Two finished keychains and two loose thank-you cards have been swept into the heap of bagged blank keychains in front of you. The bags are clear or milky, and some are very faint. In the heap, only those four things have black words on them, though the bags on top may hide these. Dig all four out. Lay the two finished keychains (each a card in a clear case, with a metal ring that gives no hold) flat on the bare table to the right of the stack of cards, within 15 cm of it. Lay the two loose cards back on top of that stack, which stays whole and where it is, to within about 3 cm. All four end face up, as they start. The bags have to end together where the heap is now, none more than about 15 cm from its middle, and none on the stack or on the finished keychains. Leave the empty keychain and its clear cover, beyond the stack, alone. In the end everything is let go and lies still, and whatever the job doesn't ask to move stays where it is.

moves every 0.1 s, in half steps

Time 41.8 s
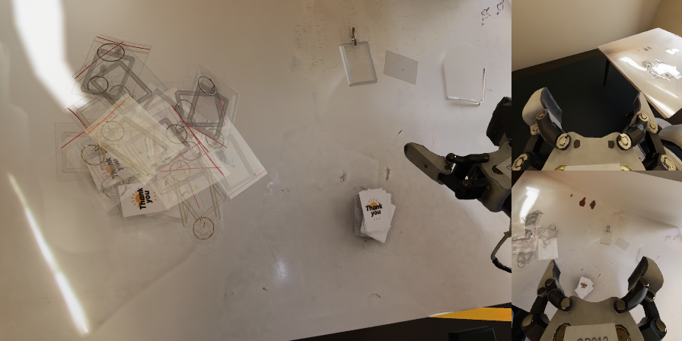C567 R608640296464555575590499544127e626640182 L394601256534526590594499465126e402644158

R474488491488494492460
R447476482475488487460
R410478490470484482460e566362533
R387494499467484478465e559324549
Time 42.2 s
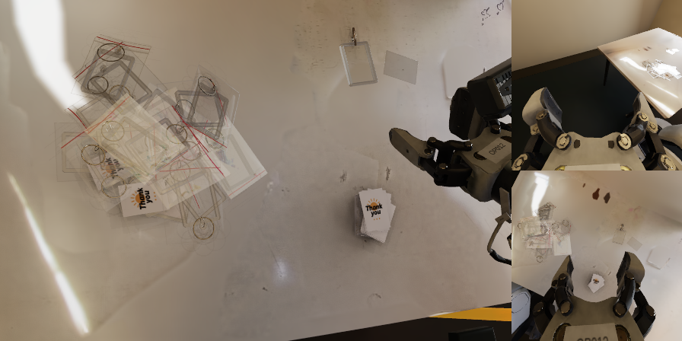C567 R594636295462569561586501551077e633626189 L394601256534526590594499465126e402644158

R382512494466482474477
R374512494462484475490e454504640
R345502500463480477500e447476656
R329498501464476477500e445420655
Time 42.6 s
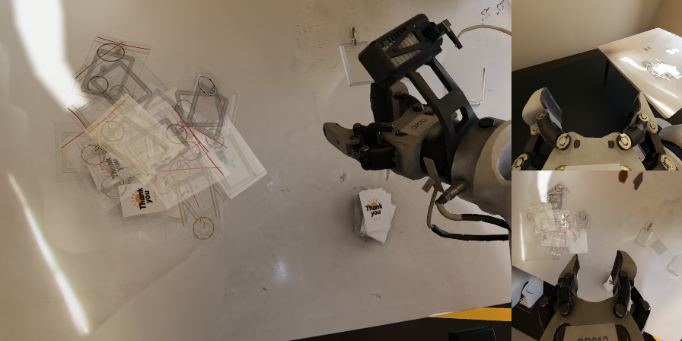C567 R574640293466584541581504558061e630618207 L394601256534526590594499465126e402644158

R332506498463476471500e439376648
R338516495460478467500e420364644
R345530494460480465500e396364638
R358540495462482463500e373376627
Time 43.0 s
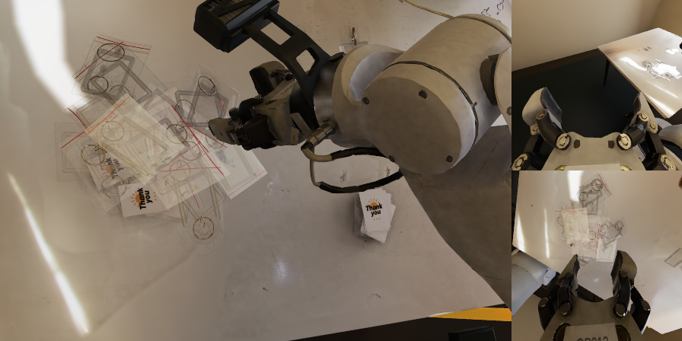C567 R548643291470594518573510567061e619604227 L394601256534526590594499465126e402644158

R387558495466484466500e370414599
R415570493470486476500
R453568491478492484500
R476562491488494490500
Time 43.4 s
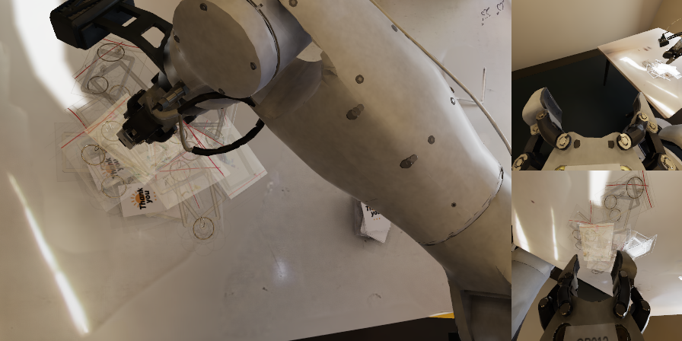C567 R528656289488599494568512573061e595593243 L394601256534526590594499465126e402644158

R494536493493498495500e481494508
R497514496e492486502
R505498505
hold
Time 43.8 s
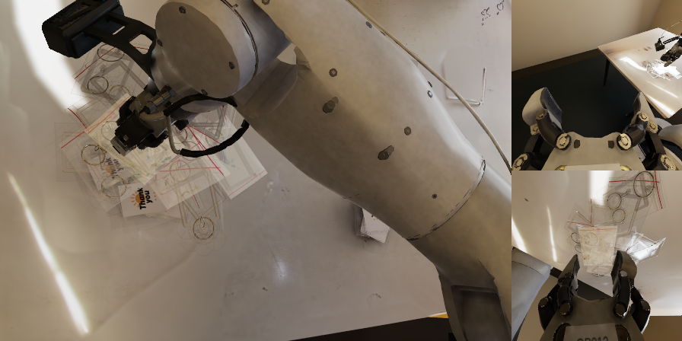C567 R528659289489599492567513573061e593593244 L394601256534526590594499465126e402644158

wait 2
R502504500
R504510497
R505512495498498498500
R507514494e494474499
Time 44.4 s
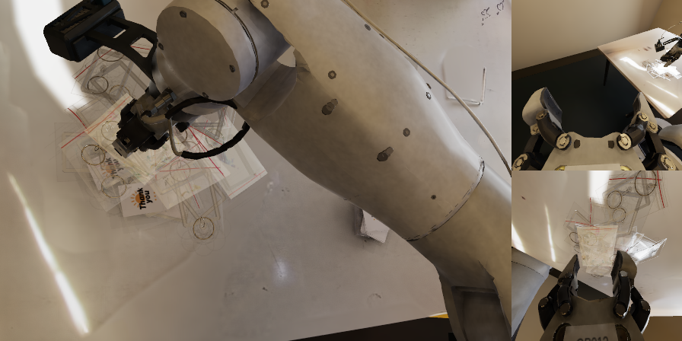C567 R528661288489599491567514573061e593592244 L394601256534526590594499465126e402644158

R507514494497500496500e492466500
R512512499501500494500
R504514497
R501510496
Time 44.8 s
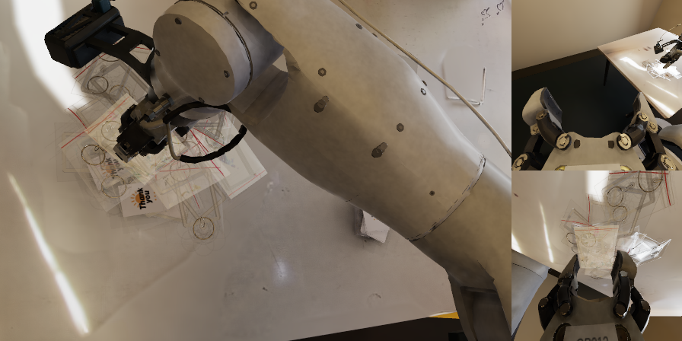C567 R529663288491599491567513573061e592588244 L394601256534526590594499465126e402644158

R501510496e493476497
R501514496e491472498
R508508500
R504504499500500498475
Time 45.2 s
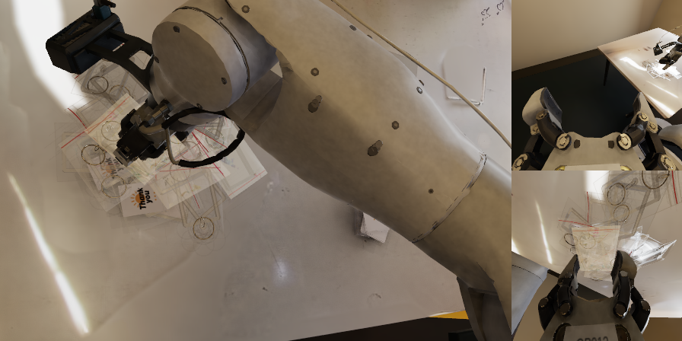C567 R529665287491599491567513573061e592586243 L394601256534526590594499465126e402644158

R500500498500500500475
R500500498500500500485
R500500500500500500489
R500500500500500500490
R500500500500500500490
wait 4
R500480502
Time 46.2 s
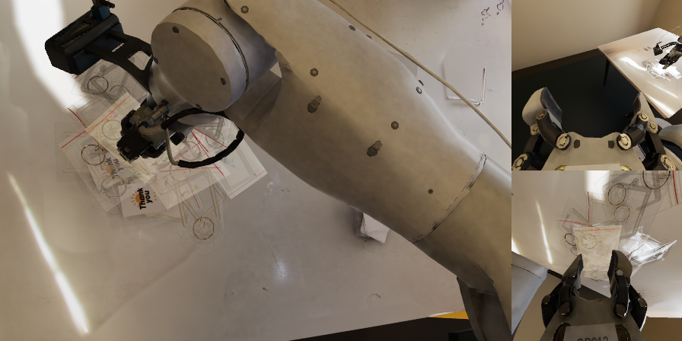C567 R529665287491599490567513573046e592585243 L394601256534526590594499465126e402644158

R501460506
R503422524507502503490
R505396536511504502490e497442484
R518406568517508505490e491448488
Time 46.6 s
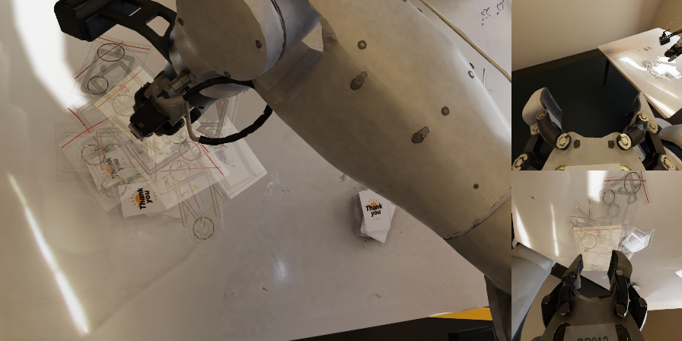C567 R530649292489599495568511572046e591579242 L394601256534526590594499465126e402644158

R534430595521508504490
R539494600519510502490
R535544597519512502490
R528594568513508501490
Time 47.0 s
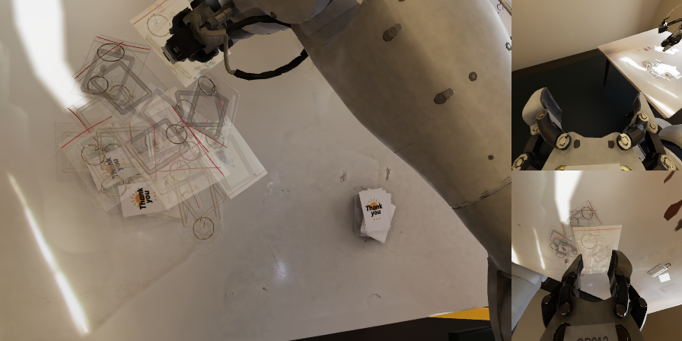C567 R537650312487599511573502568046e589580243 L394601256534526590594499465126e402644158

R522614546511506502490
R513614524504504501490
R510604510502504500490
R503576504
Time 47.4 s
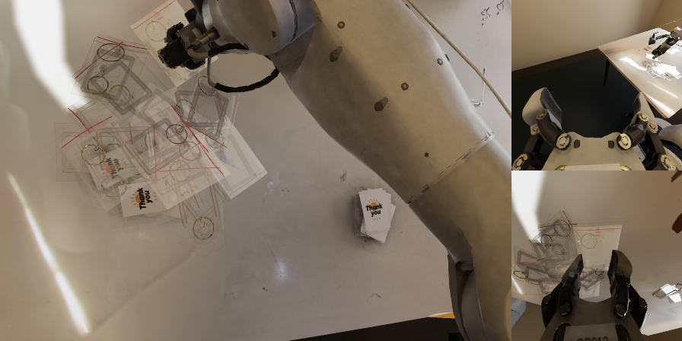C567 R539671317487598516575500566046e589589245 L394601256534526590594499465126e402644158

R502554498
R500524500500500500514
R500508500500500500509
R498500500500498500505
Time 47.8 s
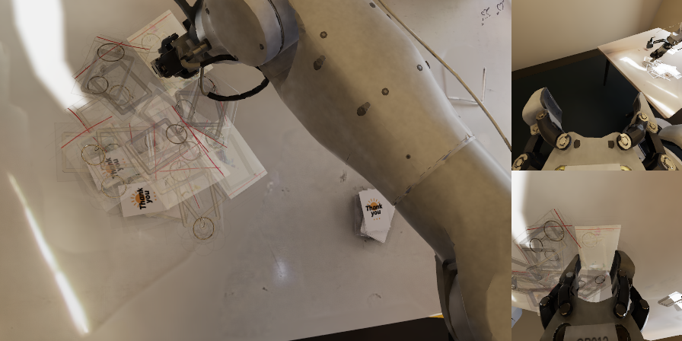C567 R540676317487598516575500566055e588591246 L394601256534526590594499465126e402644158

hold
hold
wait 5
R501472494498502500500
R499444488496504501500
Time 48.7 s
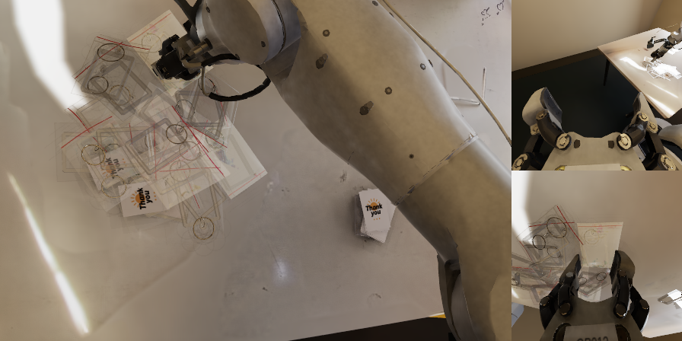C567 R540673316487598514575501566055e589590245 L394601256534526590594499465126e402644158

R493432455491506504526
R487436419484508503526
R485458399480510502516
R484474393480510502500
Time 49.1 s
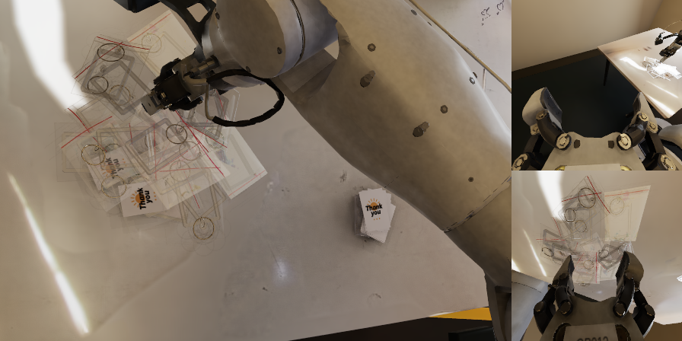C567 R537662299486599503580510559080e595583241 L394601256534526590594499465126e402644158

R490496414484506501500
R492506440488504502500
R496506470492504502500
R500502490
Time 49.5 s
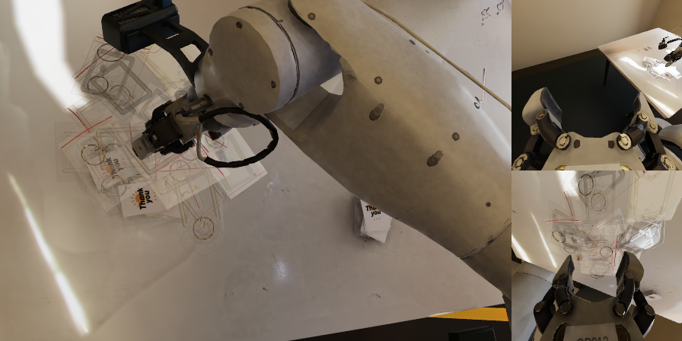C567 R536663289485599495581515556080e599583240 L394601256534526590594499465126e402644158

hold
hold
R500506498502500500500
R500510498
R501514496
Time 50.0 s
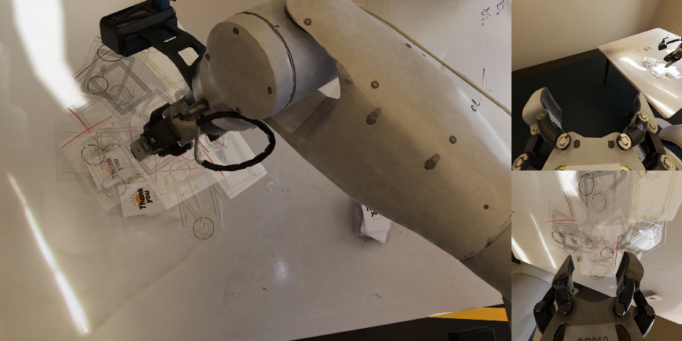C567 R535664289485599496581514556080e599583239 L394601256534526590594499465126e402644158

R502514498
R502512498e494492501
R502512498e492490502
R502512498
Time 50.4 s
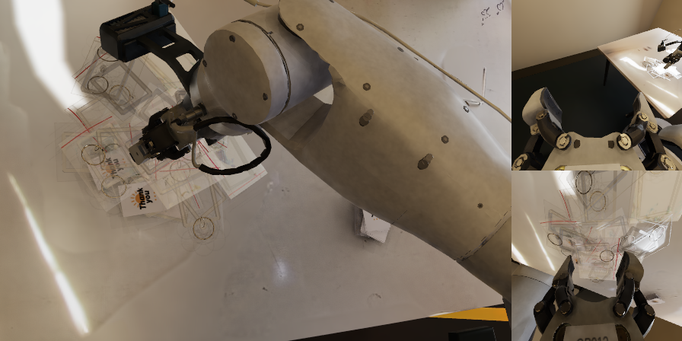C567 R536667288485599496582515556080e599582240 L394601256534526590594499465126e402644158

R499510496
R499506496500498498474
R500504498500500498474
R500502500500500500484
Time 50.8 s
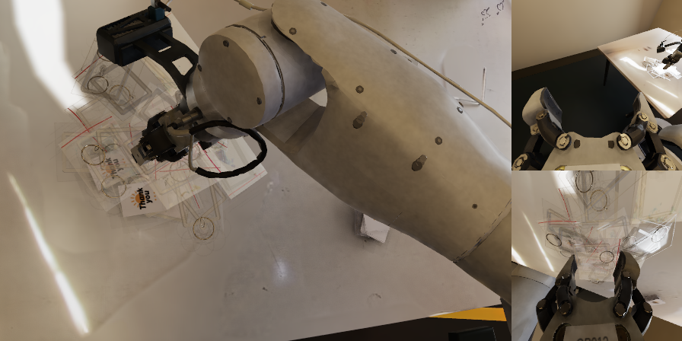C567 R535667288486599496581514557070e599582240 L394601256534526590594499465126e402644158

R502500500500500500486
R502500500500500500486
R502500500500500500486
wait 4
R504486518502500502490
R507470535505502505490
R516480576510504510490
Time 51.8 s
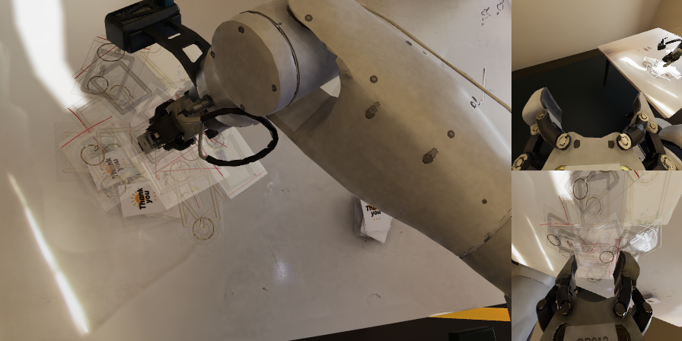C567 R537665293483599499581515557069e599582240 L394601256534526590594499465126e402644158

R524500605511504514490
R520522577508506509490
R511532541505504505490
R501522512500500502514
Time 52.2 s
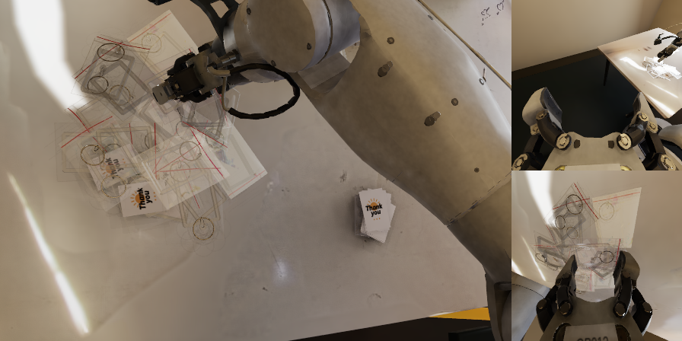C567 R540668306477597504581517556070e597587242 L394601256534526590594499465126e402644158

R501508504498502500509
R498500500500500500506
hold
hold
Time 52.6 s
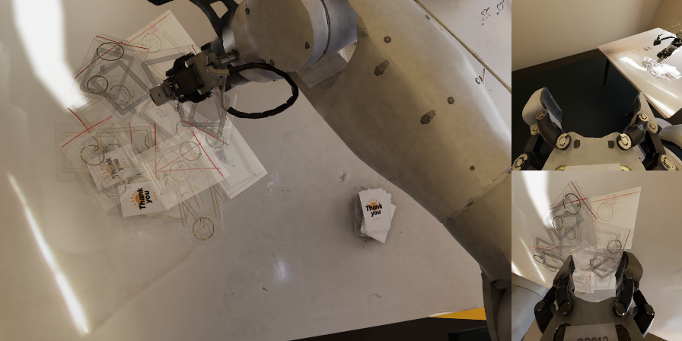C567 R540669306477597504581517556078e596587242 L394601256534526590594499465126e402644158

hold
hold
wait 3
R500478482498500498500
R502456463495500495500
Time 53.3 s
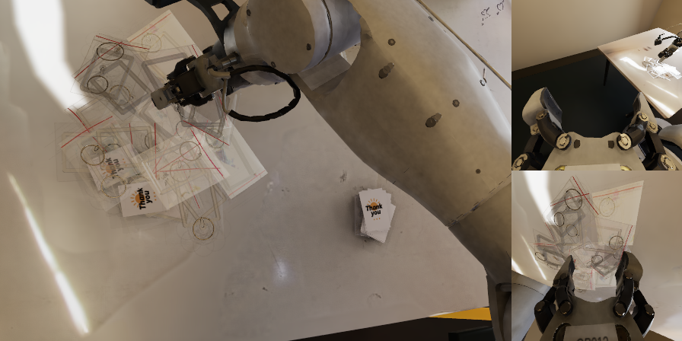C567 R540666303479598502582517555078e598586241 L394601256534526590594499465126e402644158

R502462424492500491500
R504480391492500489500
R503500399492498489500
R503508426492498491500
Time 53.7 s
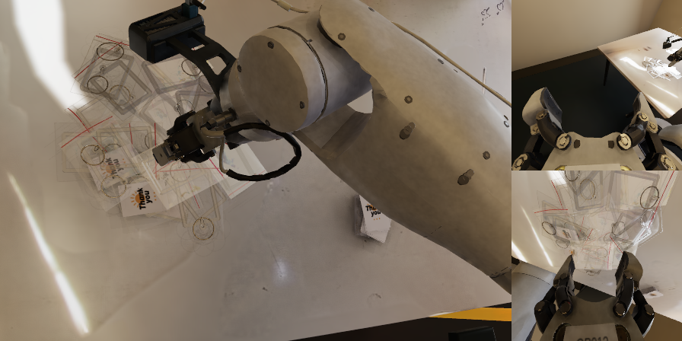C567 R541663287485599498583514554078e604581236 L394601256534526590594499465126e402644158

R502508463495498495500
R501504487
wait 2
R500504498
R499510496
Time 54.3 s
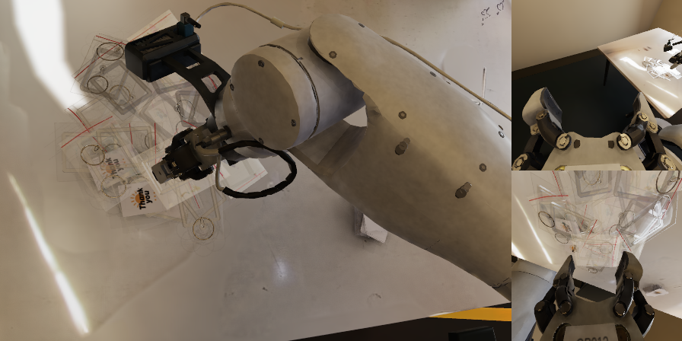C567 R541664283487599496583513554078e605580236 L394601256534526590594499465126e402644158

R500510498
R499512496
R499514496
R501514496
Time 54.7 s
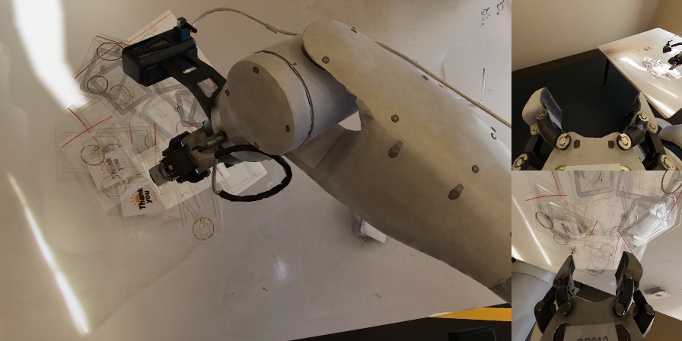C567 R541666282487599496583513554078e605581236 L394601256534526590594499465126e402644158

R501514496
R499514496e495496503
R501514496e495494503
R502508498500500498478
